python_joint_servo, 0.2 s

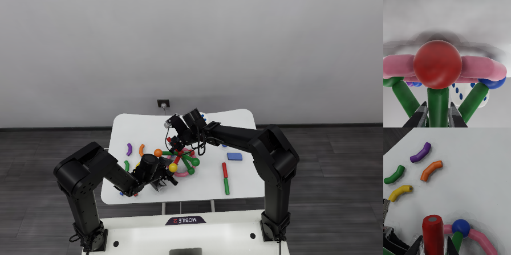R joints 38 110 68 -9 -22 -2, 342 37 134, 22 65 -72, 76 -58 -29, 17. L joints -40 108 25 47 5 -174, 281 37 56, 53 -59 -61, 75 67 0, 17. Camera -101 -23 925, 54 -2 -84, -5 -100 -1
right.servo_j([0.666, 1.915, 1.192, -0.164, -0.378, -0.030])
right.gripper.move(0.017)
left.servo_j([-0.704, 1.880, 0.435, 0.818, 0.087, -3.037])
left.gripper.move(0.017)

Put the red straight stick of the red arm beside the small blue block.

right.servo_j([0.668, 1.925, 1.215, -0.177, -0.377, -0.029])
right.gripper.move(0.000)
left.servo_j([-0.698, 1.888, 0.432, 0.827, 0.095, -3.025])
left.gripper.move(0.000)
